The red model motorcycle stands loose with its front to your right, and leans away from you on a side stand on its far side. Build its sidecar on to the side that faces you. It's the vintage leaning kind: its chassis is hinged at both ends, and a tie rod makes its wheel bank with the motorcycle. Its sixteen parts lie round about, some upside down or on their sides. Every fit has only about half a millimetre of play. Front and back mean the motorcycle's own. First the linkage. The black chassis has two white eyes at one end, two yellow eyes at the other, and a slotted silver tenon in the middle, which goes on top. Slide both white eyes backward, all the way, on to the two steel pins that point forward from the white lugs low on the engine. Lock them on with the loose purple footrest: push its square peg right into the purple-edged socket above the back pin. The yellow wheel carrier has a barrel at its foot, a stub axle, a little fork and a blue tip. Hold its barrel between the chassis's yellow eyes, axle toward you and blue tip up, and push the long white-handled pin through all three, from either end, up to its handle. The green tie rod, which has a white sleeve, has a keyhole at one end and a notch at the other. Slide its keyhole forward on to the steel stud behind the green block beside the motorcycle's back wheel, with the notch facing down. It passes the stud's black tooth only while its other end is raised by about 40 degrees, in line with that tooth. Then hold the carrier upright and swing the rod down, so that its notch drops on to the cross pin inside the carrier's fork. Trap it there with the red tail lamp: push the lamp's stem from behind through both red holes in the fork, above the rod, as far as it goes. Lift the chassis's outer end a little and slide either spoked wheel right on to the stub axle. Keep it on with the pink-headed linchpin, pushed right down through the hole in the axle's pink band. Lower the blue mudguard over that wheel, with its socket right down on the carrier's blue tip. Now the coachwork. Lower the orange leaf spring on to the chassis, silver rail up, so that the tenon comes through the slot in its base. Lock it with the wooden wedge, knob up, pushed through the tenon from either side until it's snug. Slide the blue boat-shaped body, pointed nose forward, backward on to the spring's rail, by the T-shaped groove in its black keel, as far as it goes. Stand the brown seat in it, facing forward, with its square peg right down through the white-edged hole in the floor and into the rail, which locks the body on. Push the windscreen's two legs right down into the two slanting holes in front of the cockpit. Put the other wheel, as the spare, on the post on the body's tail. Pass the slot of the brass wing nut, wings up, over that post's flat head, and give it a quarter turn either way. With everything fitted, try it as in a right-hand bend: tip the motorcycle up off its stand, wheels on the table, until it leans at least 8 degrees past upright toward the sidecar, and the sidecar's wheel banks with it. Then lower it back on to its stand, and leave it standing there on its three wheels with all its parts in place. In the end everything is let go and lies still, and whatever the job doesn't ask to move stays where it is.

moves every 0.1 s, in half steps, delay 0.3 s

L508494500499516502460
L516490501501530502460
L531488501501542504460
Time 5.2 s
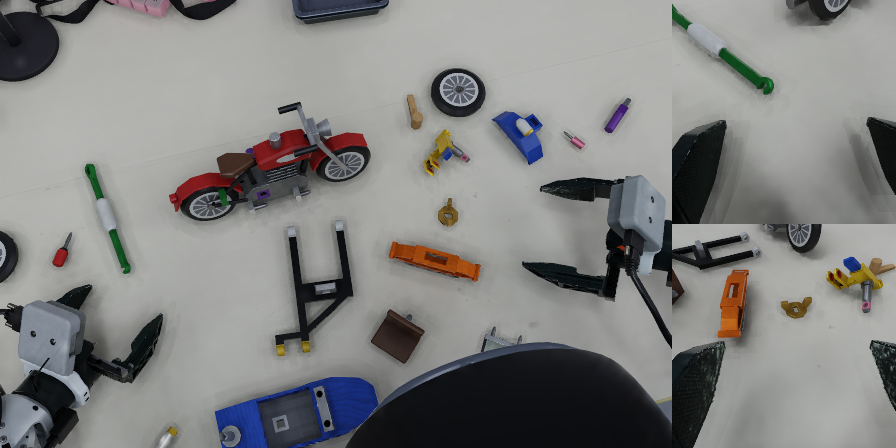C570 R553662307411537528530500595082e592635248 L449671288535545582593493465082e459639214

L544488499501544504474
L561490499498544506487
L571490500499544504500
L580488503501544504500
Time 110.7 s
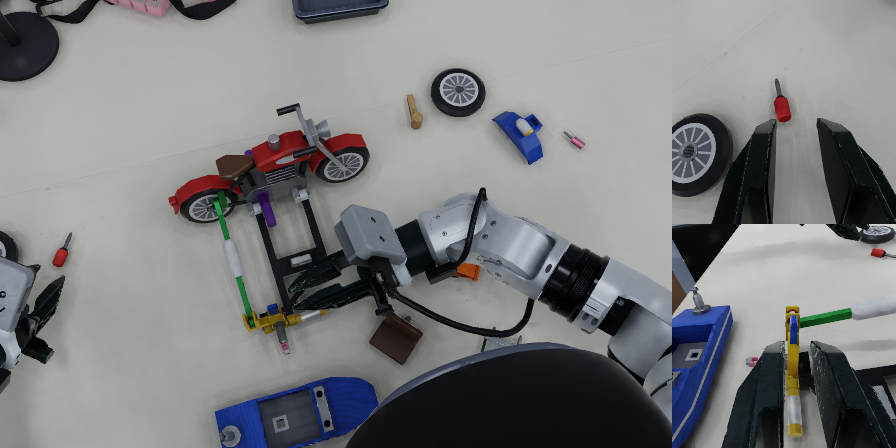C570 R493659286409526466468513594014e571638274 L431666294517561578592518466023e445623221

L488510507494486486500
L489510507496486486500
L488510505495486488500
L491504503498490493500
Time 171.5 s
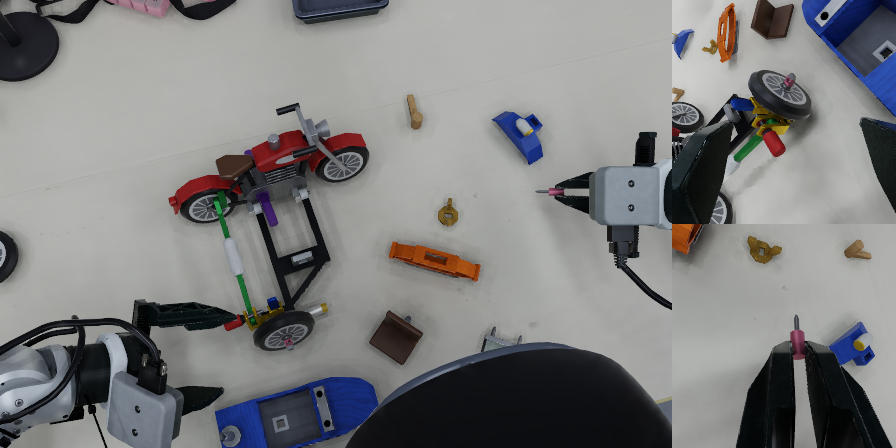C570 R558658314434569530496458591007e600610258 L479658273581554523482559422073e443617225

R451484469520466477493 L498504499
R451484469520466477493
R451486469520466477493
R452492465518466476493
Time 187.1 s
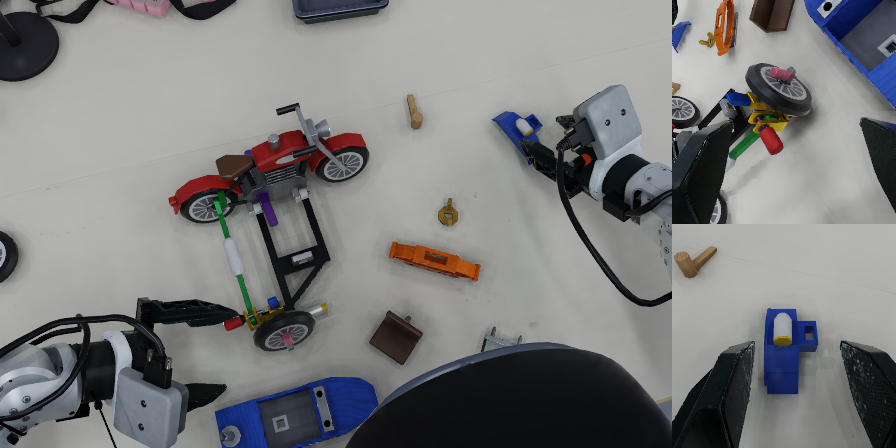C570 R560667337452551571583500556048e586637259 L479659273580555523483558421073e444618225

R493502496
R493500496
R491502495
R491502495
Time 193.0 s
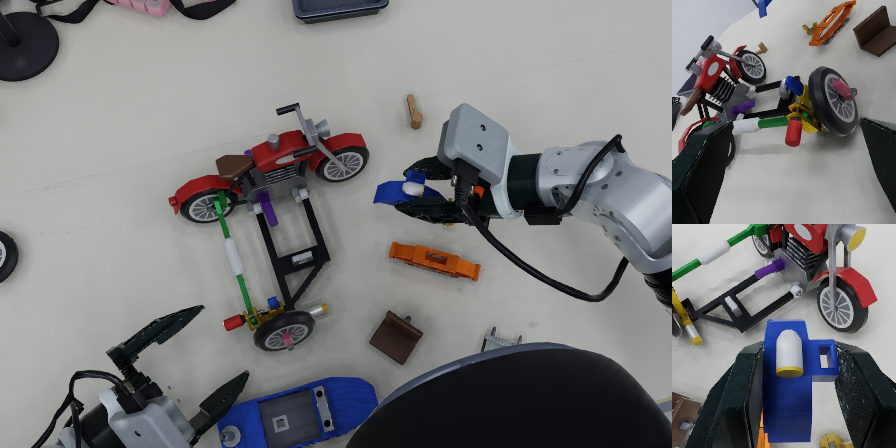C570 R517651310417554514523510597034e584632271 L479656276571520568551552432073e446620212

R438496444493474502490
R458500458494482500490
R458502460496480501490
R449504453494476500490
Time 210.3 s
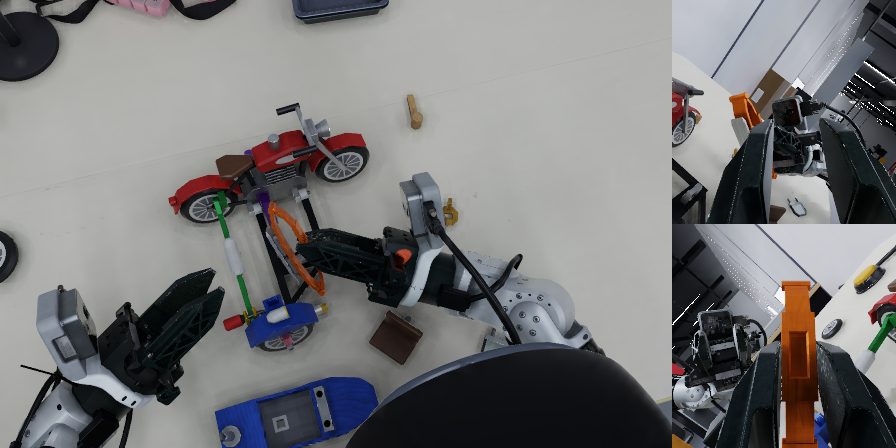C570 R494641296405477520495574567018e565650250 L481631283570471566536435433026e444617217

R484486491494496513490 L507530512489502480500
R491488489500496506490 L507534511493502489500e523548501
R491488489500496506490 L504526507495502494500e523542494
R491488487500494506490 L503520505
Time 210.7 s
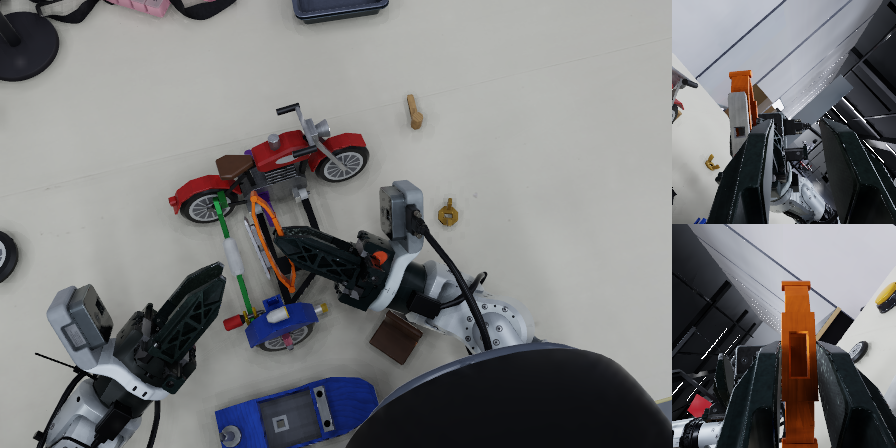C570 R490639297410464525486578560018e558651248 L481633286563464569521422440026e446623217

R491488487500494506490 L501516504
R493490489499496504490 L503516503
R495494494 L503514503
R497496497 L506516502e520526498
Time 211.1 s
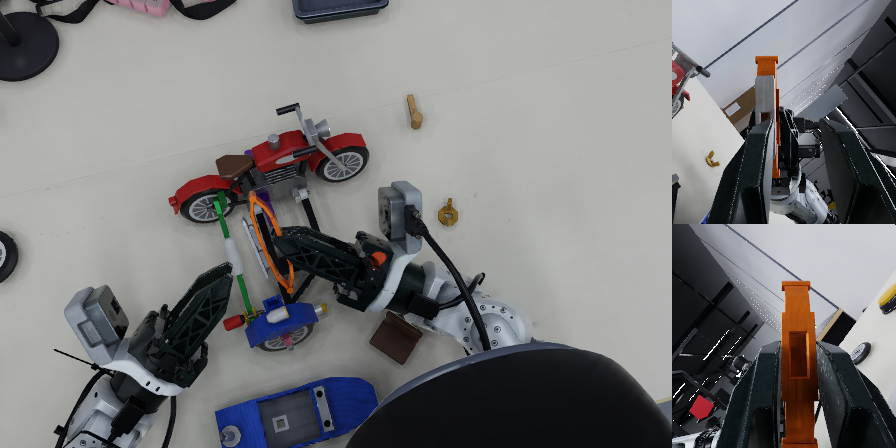C570 R490639296410463525484578560018e558651248 L482638287561463570516419443026e450630217

L506518500e522528496
L502512501
hold
hold
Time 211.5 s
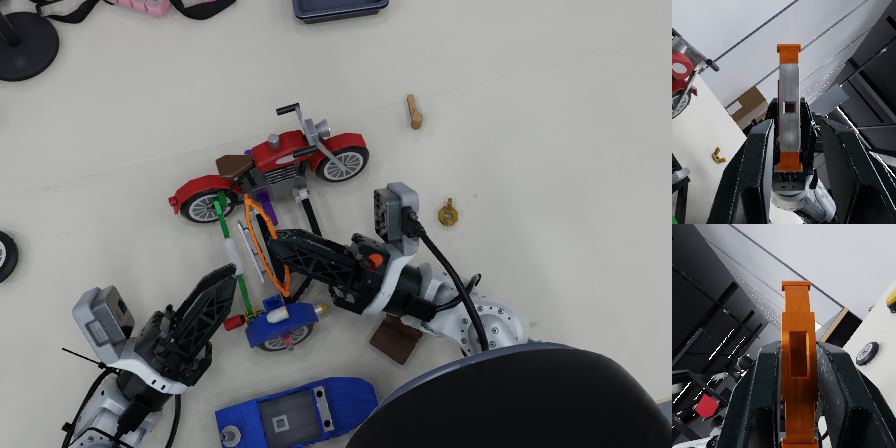C570 R489638295411462524483578560018e558651248 L482641288561463570516419443026e451632217

L504496499
L504496499
L504496499
hold
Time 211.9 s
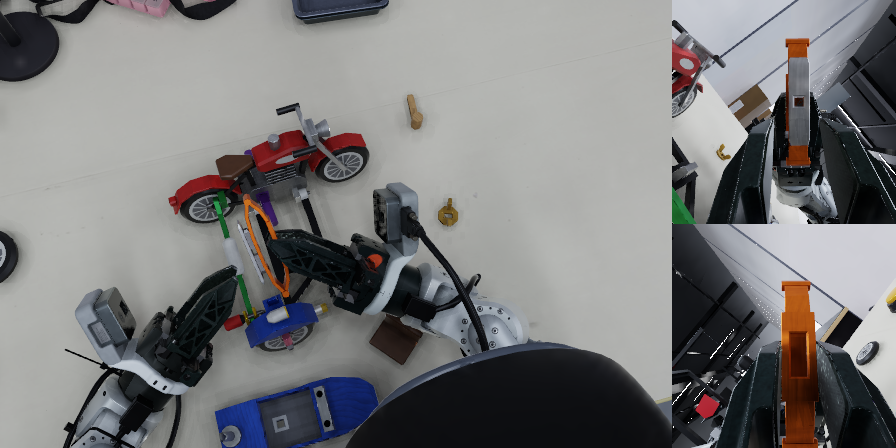C570 R489638295411462524483578560018e558651248 L482642288561464570517419443026e453634217

hold
hold
hold
L508494509500502500500
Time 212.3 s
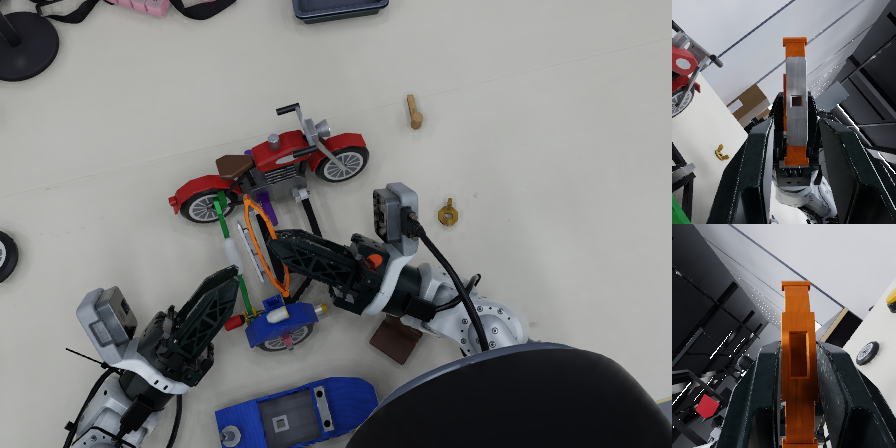C570 R489638295411462524483578560018e558651248 L482642288562463569517420443026e453634217

L514492517
L516490517499504502500
L517494513
L516496511e510514503
L511496512e514516502
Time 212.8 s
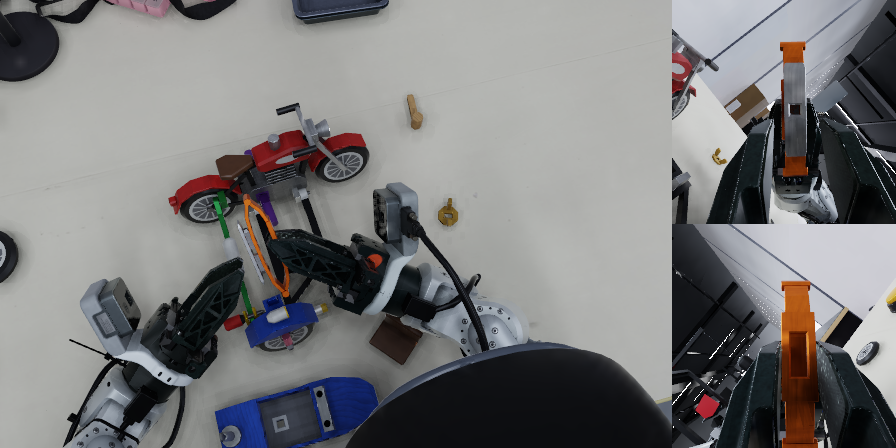C570 R489638295411462524483578560018e558651248 L484640290562463569516420442026e453635218

L509494511
L507496511
L509494511
L506496508
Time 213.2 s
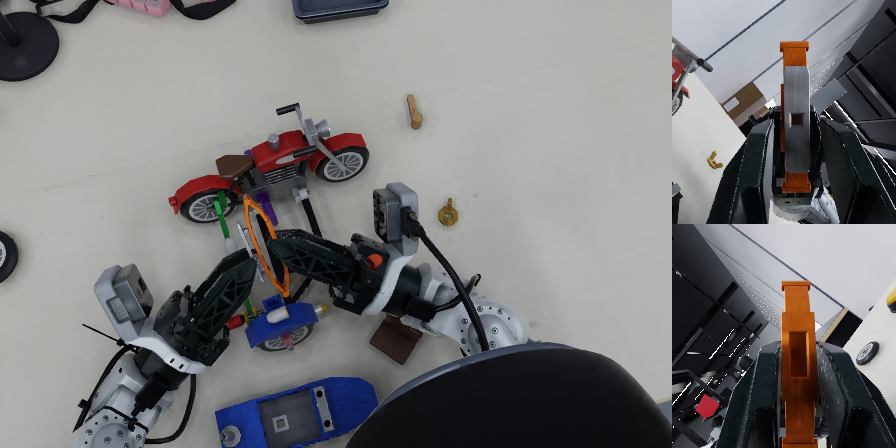C570 R489638295411462524483578560018e558651248 L486639292564463568516420442026e455637219

L503498503
hold
hold
L504500501
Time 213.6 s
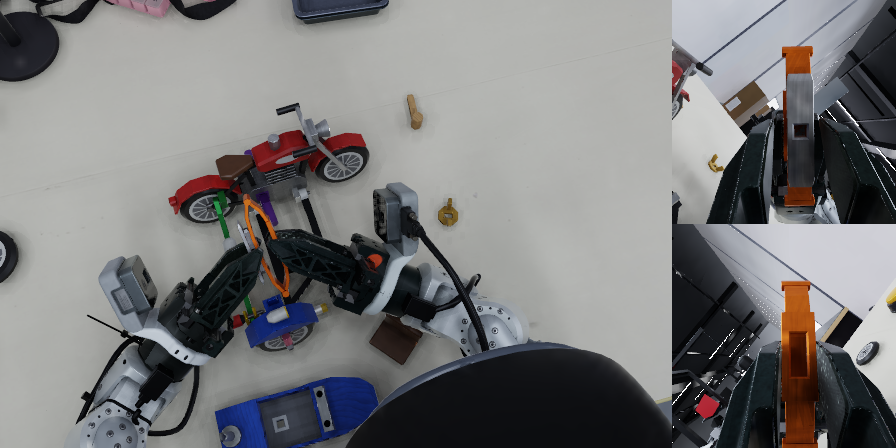C570 R489638295411462524483578560018e558651248 L487639293564464568517420442026e455637220

L504500501
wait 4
L502500501500498500479
L500500500500498500479
L500500500500500500490
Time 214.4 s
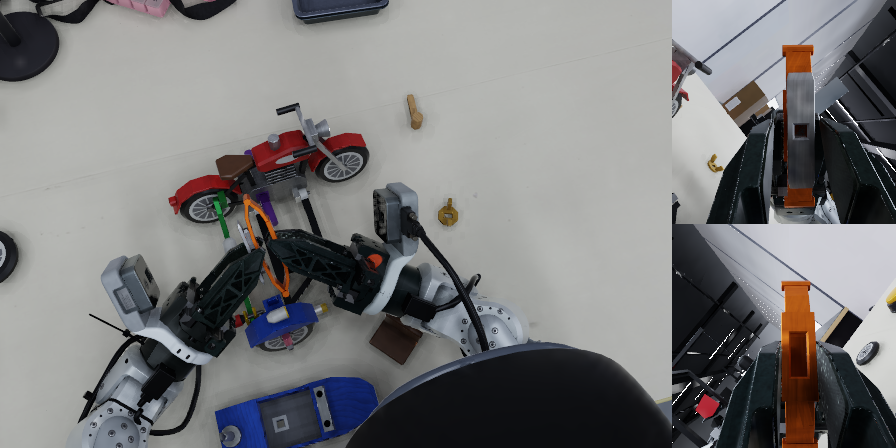C570 R489638295411462524483578560018e558651248 L488639293564464568516420442026e455637220

L500500500500500500493
L500502500500500500493
L500500500500500500493
hold
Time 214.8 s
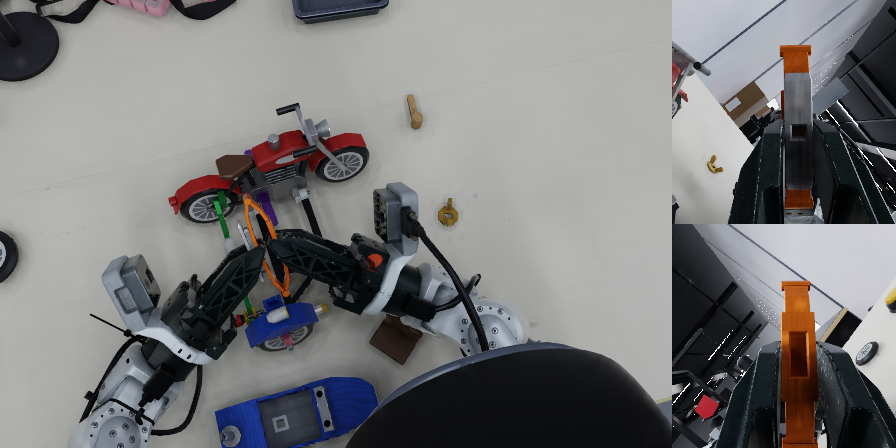C570 R489638295411462524483578560018e558651248 L488639294564464568516420442014e455637220

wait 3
R501500498500500500514
R501500498500500500510
R500500500500500500507
hold
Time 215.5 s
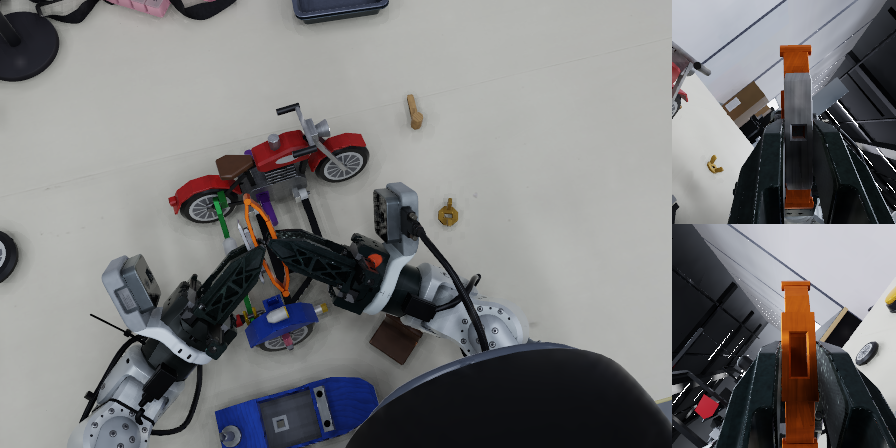C570 R489638295411462524483578560019e558651248 L488639294564464568516420442014e455637220

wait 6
R527512493
R554524487
R557520486
R538502493504506493500
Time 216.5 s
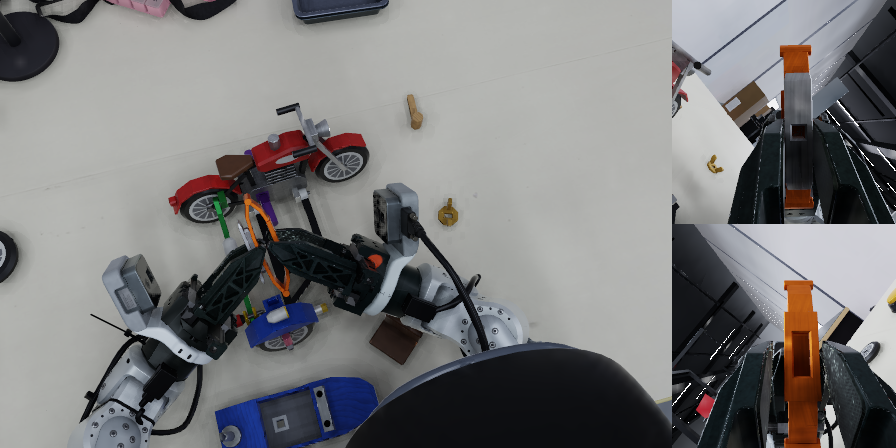C570 R489638295411462523482578560027e559651248 L488639294564464568517420442014e455638220

R522494496508512481500
R528504490511516470500 L500496500502506515490
R539514482512518466500 L502492501503512530490e485484508
R551530476513518462500 L504492501505514539490e480478511
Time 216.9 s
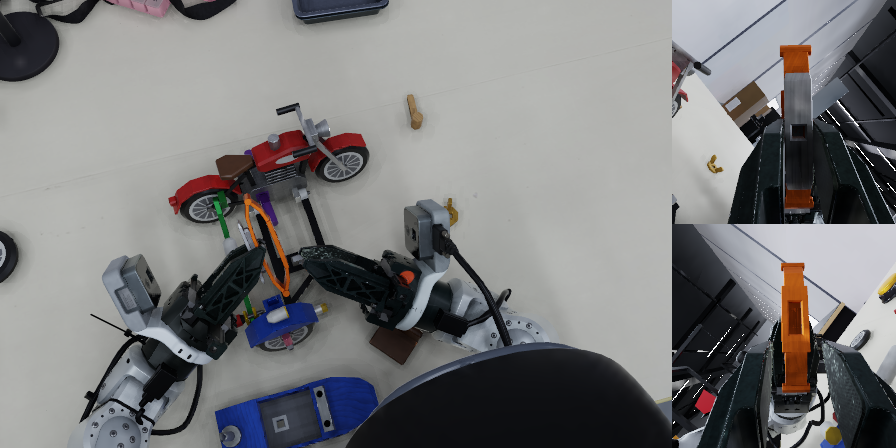C570 R496642292409465524486579560027e564650244 L488639294564464568517420442014e455637220

R559536472515518465500 L506494500505516539490
R545526482512514474500 L504496501504510528490
R543530484514514475500 L506500502504510528490
R548540479514514473500 L505502504503512532490
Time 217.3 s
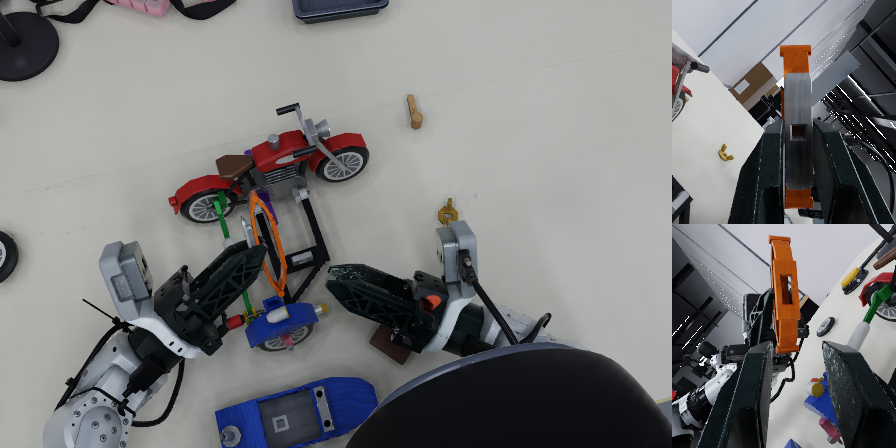C570 R503645288407482531507577564027e570648236 L489638294573474563525425439014e453635221

R541536483511512476500 L503502503502510528490
R519526493513510479500 L508508502502512530490
R504526499511512478500 L508508502504514535490
R502524499508510481500 L509510505506516543490
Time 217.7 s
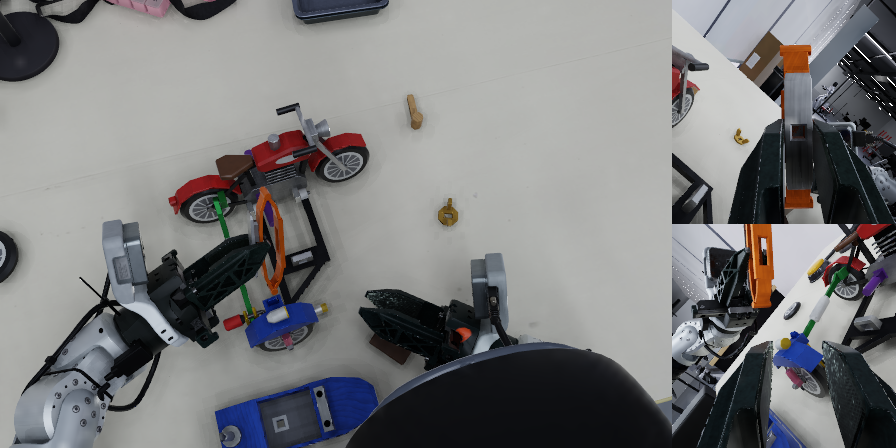C570 R511652284408495538523571567027e575644228 L489637294581487557534432436014e450631224

R502512499503504489500 L507514504504516543490
R504504499 L508520507504514543490
R505504497 L507522506504514543490
R505506497 L508524507504516543490
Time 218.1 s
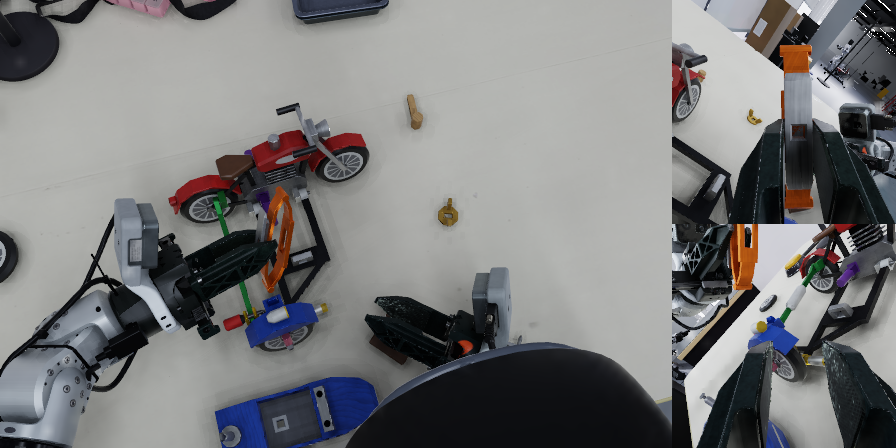C570 R512656284410501543534564569027e575643225 L491639295587503550542441431014e447627228

R505504497 L506524508505516545490
R502502499 L506528508505514545490
L504530507505514545490
L504530507503514545490
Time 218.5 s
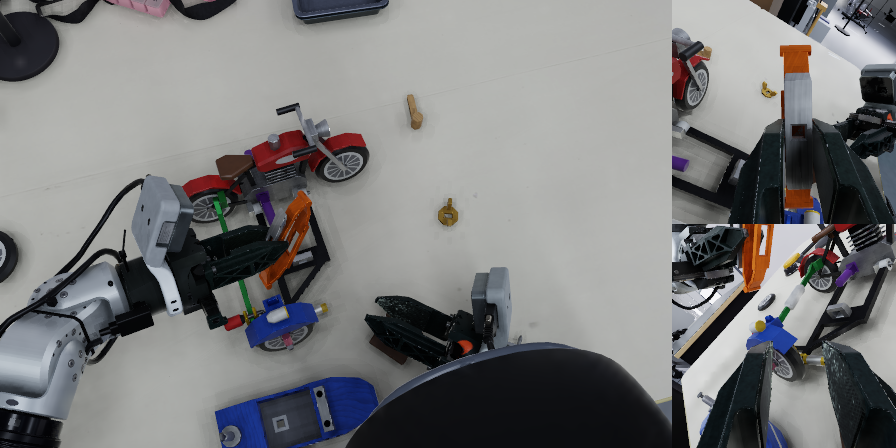C570 R512656284410502543535564569027e575643225 L493642296588524541548455424014e446623233

L503530509505514545490
L505532510506516543490
L503534509506516543490
L502534509506514543490
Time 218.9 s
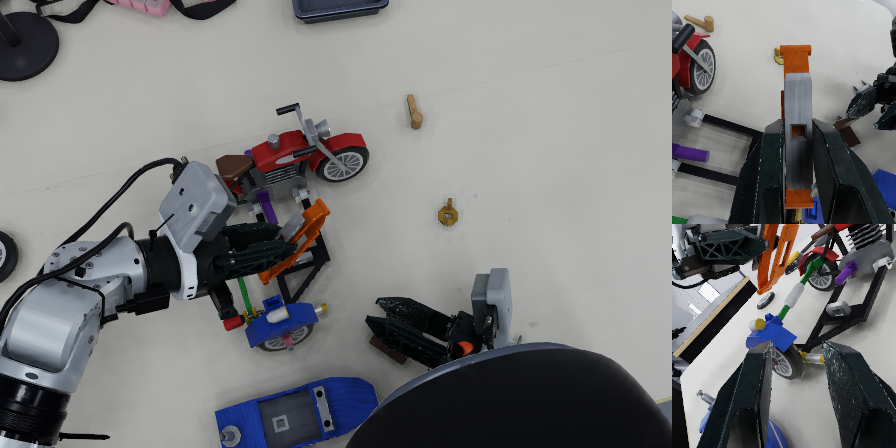C570 R512656284410503543535563569027e575643225 L494646297582546533550470418014e446620238

L502532509505514545490
L499532510505514545490
L497532510506514543490
L493522508505508531490
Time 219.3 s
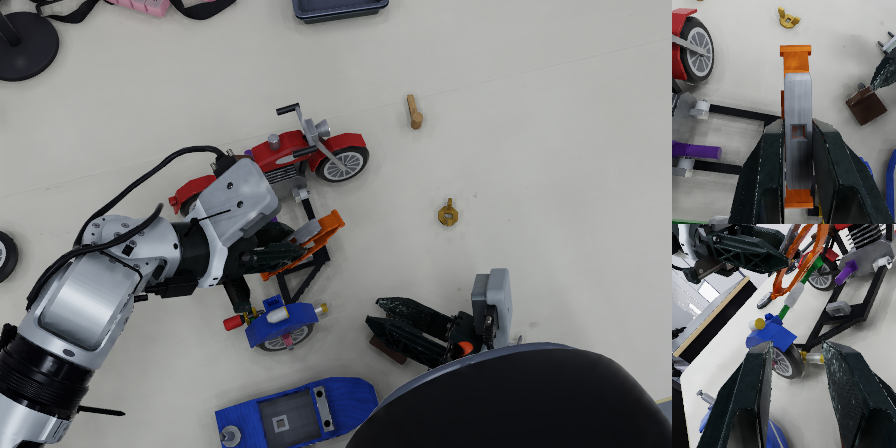C570 R512656284410503543535563569027e575643225 L496652297571565527546485413014e447618244

L493518508505506526490
L495514509505508525490
L497512511507508525490
L495514509506506521490
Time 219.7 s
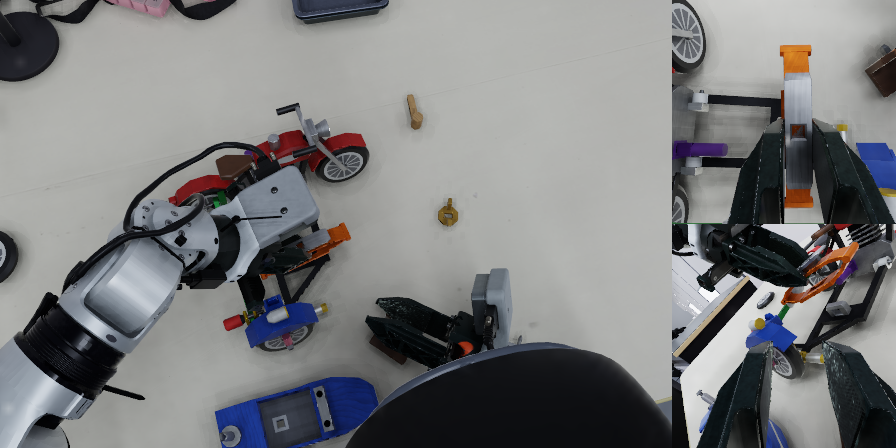C570 R512656284410503543535563569027e575643225 L496657298558579522541496409014e449616249

L495512509506504516490
L497512511506504514490
L497504511505502510490
L497500511505500506490
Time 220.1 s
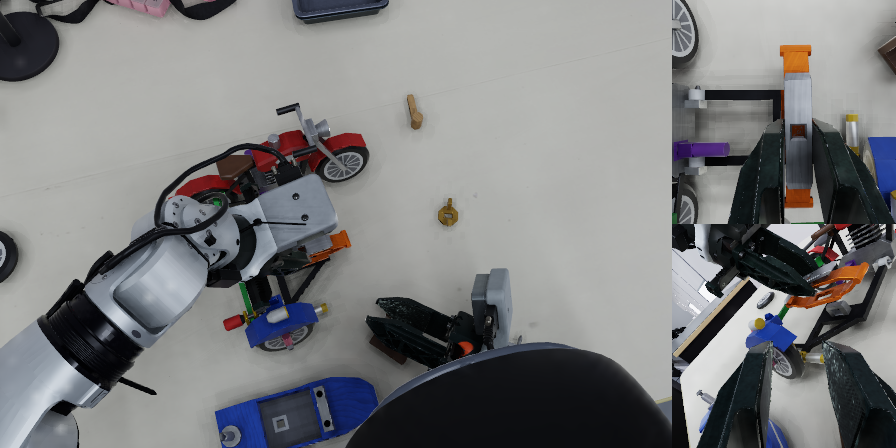C570 R512656284410503543535563569027e575643225 L496660297549585520536502407014e451615252

L497494511
L496492513
L497492511
L498492512
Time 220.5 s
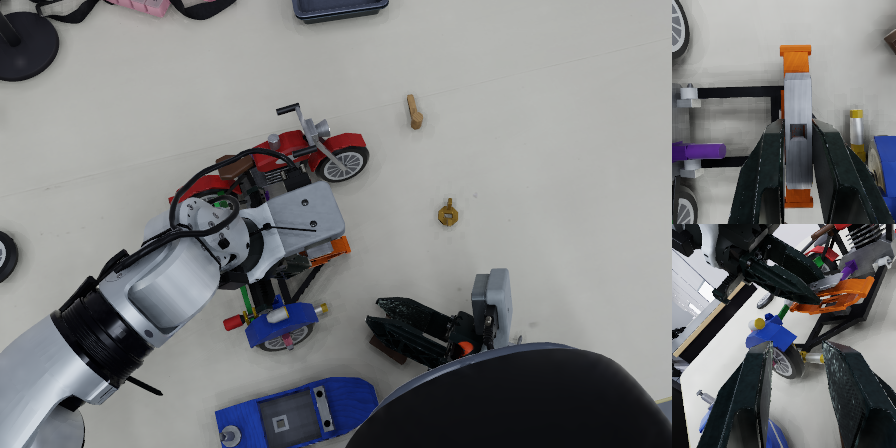C570 R512656284410503543535563569027e575643225 L496662297545587520534503406014e452615253

L499494510
L498496508
L498498506
hold
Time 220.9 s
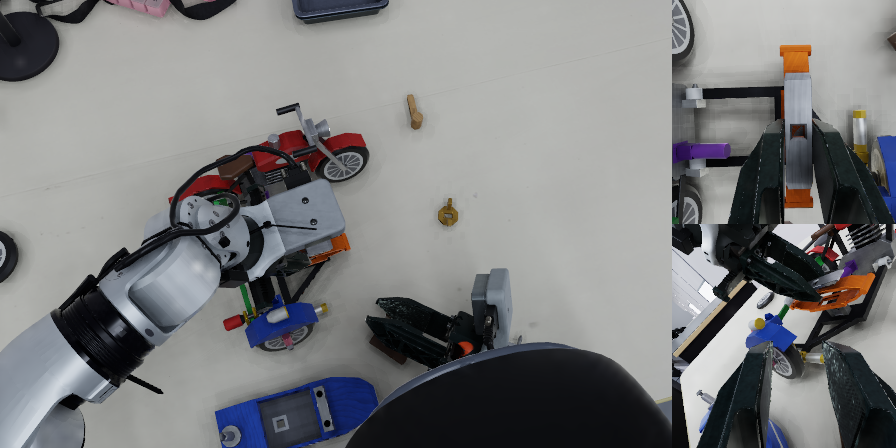C570 R512656284410503543535563569027e575643225 L496662298545587521534505406014e452615253

hold
hold
hold
L501502498
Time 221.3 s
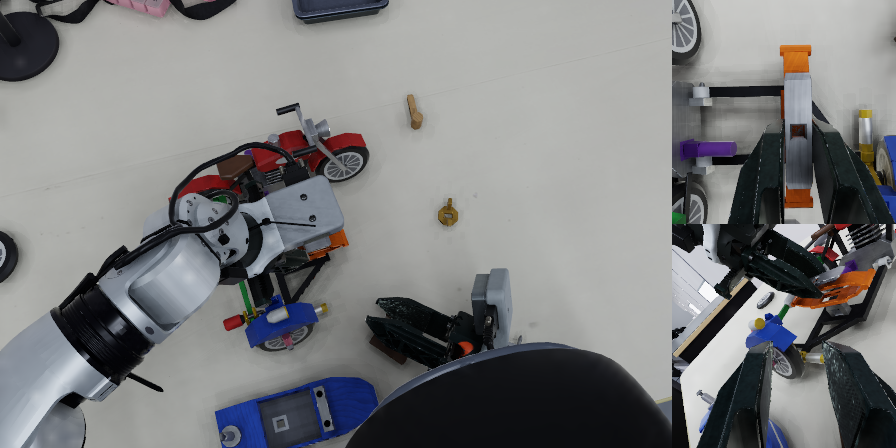C570 R512656284410503543535563569027e575643225 L496662299544587522535505406014e452615254

L499506496498500499490
L499508496
L499508496
L499510496
L499510496
L499510496
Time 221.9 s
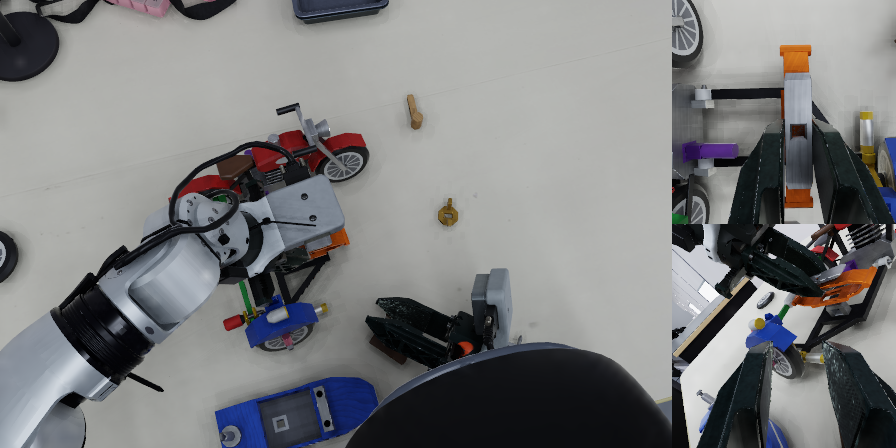C570 R512656284410503543535563569027e575643225 L496662299545587522535506406014e452615254

L499510496
L500510494
L500510494
L498512493
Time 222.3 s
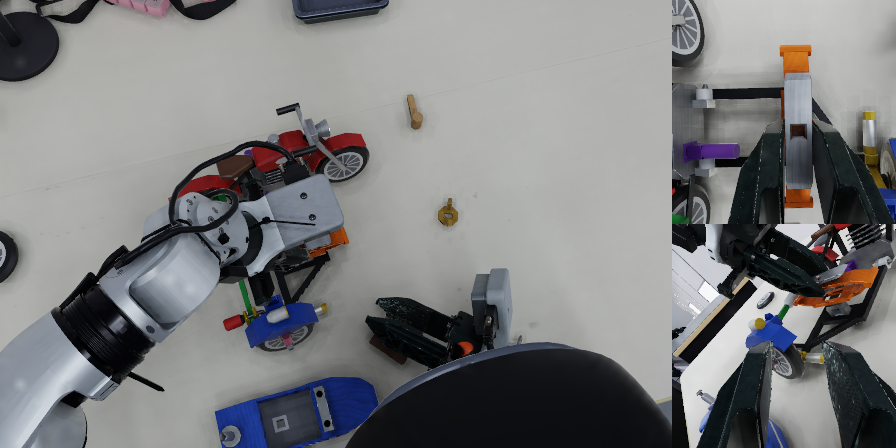C570 R512656284410503543535563569027e575643225 L496662299545587522535506407014e452615254

L499510496
L501510498
L500512500
L500510500
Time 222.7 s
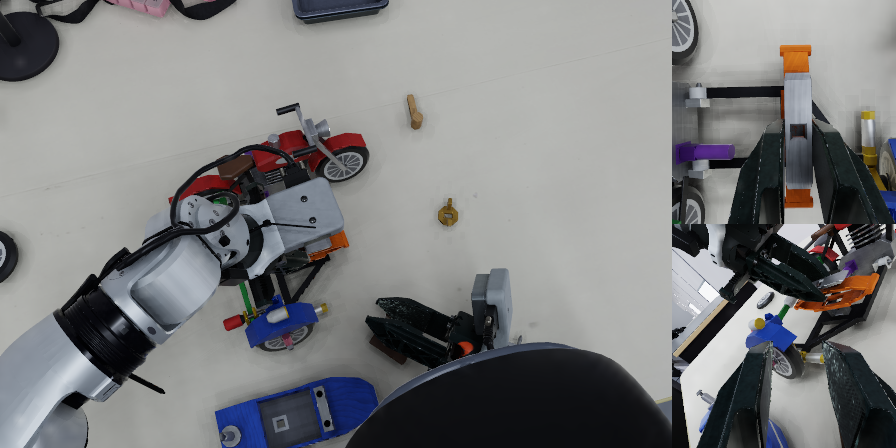C570 R512656284410503543535563569027e575643225 L496663299545587521535505406014e452616254

L501506498
hold
hold
hold
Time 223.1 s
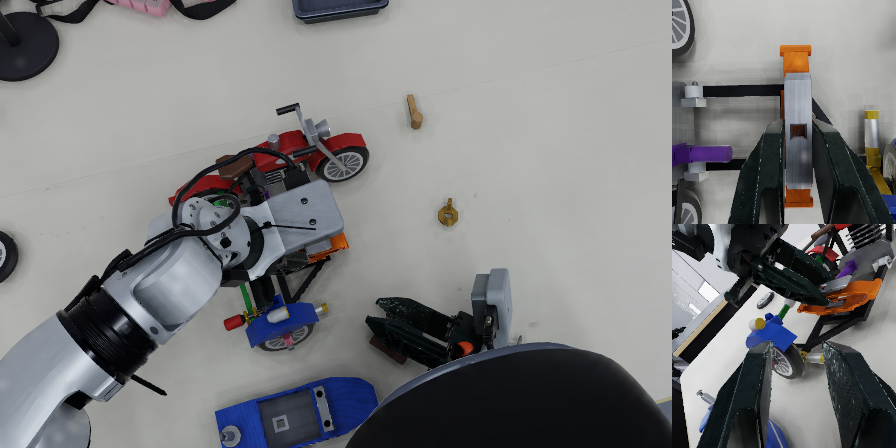C570 R512656284410503543535563569027e575643225 L496665299545587521535505406014e452617253

L501506498
L500510500
L500512500
L499512502
L499508502
L500504500
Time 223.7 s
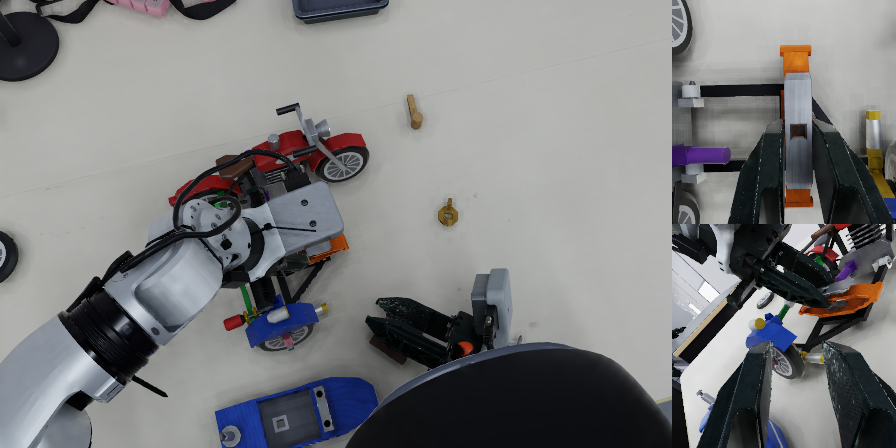C570 R512656284410503543535563569027e575643225 L496666299545587521535505406014e452617253

hold
hold
L500502500499498502514
L500502500499498502510
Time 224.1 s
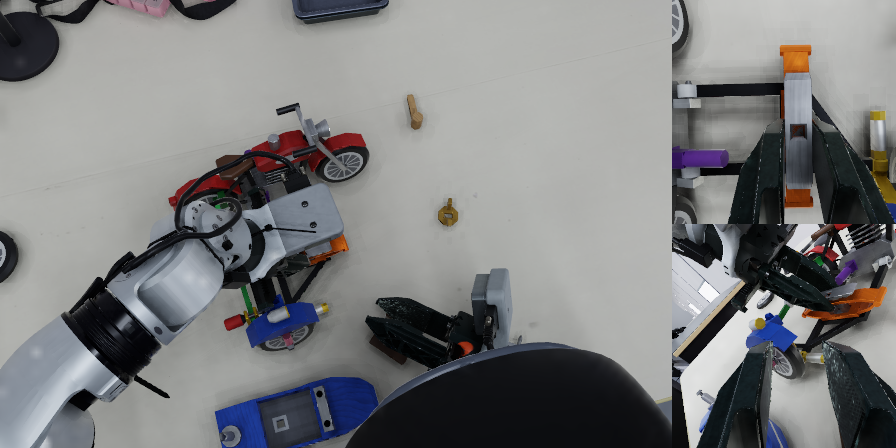C570 R512656284410503543535563569027e575643225 L496667299545587521535505406014e453618253

L499502498498500499507
L501500498
hold
hold
hold
